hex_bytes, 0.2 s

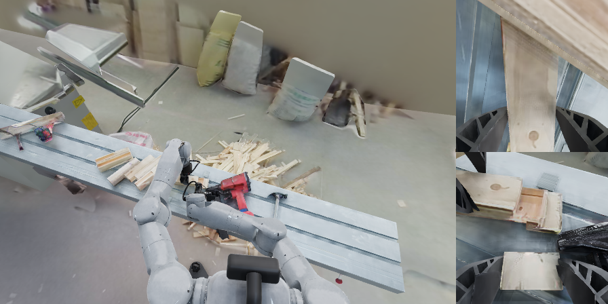R -109 1074 559, -1 77 63, 100 -2 4, 55. L -179 1059 646, 7 100 0, 8 -1 100, 46. Camera 1090, 2 78 62, 100 -3 0

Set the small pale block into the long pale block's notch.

7FC8017FE8008008008067F77FB80180280180E904
